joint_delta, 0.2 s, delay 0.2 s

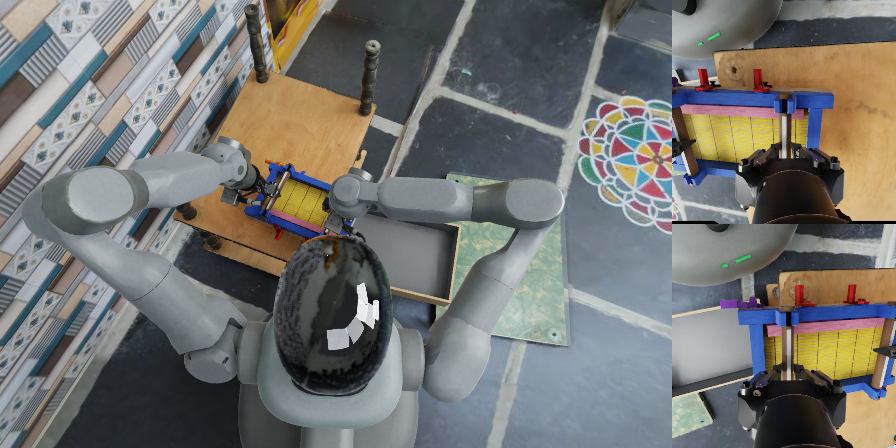R joints 51 65 -76 114 4 -18 -68, 403 26 468, 24 13 -96, 30 93 20, 19. L joints 89 59 -37 -114 33 -27 -1, 448 203 467, 22 -27 -94, 30 94 -20, 19. Camera -41 0 1533, 36 2 -93, 9 -100 2

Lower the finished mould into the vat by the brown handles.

R513403476548472557510481 L524551443479407539552481
